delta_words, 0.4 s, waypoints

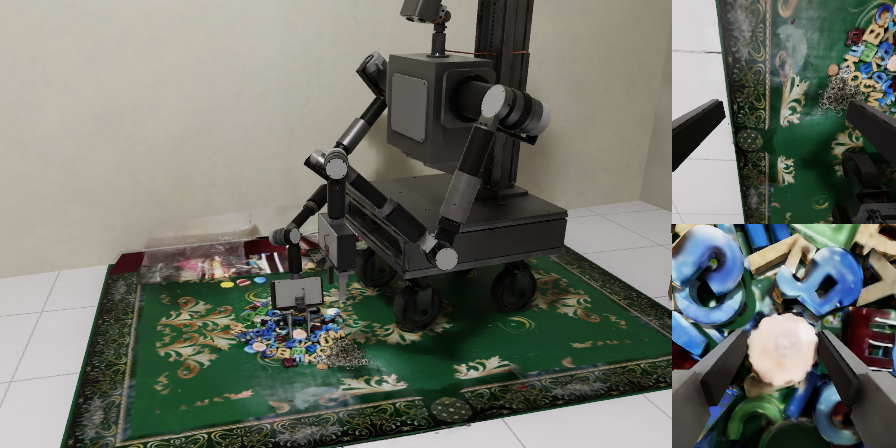R -110 929 1587, 7 93 -36, -94 -6 -32, 46. L 1 628 1284, 0 100 2, -30 -2 95, 82. Camera 945, 0 34 94, 100 0 0

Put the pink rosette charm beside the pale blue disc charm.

R right 1 up 21 near 2 close 14 L right 0
